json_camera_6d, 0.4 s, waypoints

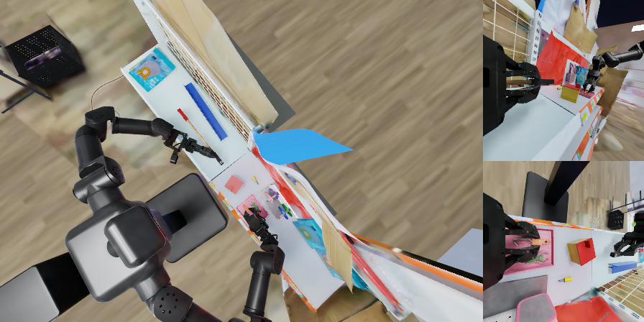R 37 280 1144, -37 -34 87, 77 -64 7, 17. L -145 -29 1122, 92 39 8, -20 27 94, 16. Camera 1194, 0 -12 -99
{"right": {"position": [0.037, 0.280, 1.144], "rotation": [-0.526, -0.692, -0.494, 0.768, -0.637, 0.074], "gripper": 0.017}, "left": {"position": [-0.145, -0.029, 1.122], "rotation": [-0.342, 0.881, -0.328, -0.202, 0.272, 0.941], "gripper": 0.016}}

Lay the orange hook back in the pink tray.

{"right": {"position": [0.036, 0.281, 1.151], "rotation": [-0.527, -0.692, -0.493, 0.767, -0.637, 0.076], "gripper": 0.000}, "left": {"position": [-0.145, -0.029, 1.122], "rotation": [-0.341, 0.881, -0.328, -0.201, 0.272, 0.941], "gripper": 0.000}}
